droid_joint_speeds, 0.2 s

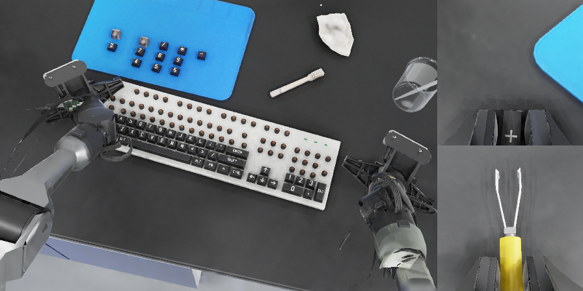R joints 9 117 -74 -39 26 60, 487 -275 42, 56 -19 -81, -30 -95 2, 13. L joints -9 133 -87 77 38 -110, 548 347 15, 60 52 -61, 65 -76 -1, 16. Camera 114 -38 990, 36 8 -93, 21 -98 0

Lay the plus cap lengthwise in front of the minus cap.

[-0.01, 0.09, 0.08, -0.20, -0.14, 0.22, 1.00, 0.00, -0.16, -0.04, -0.24, -0.02, 0.33, 1.00]
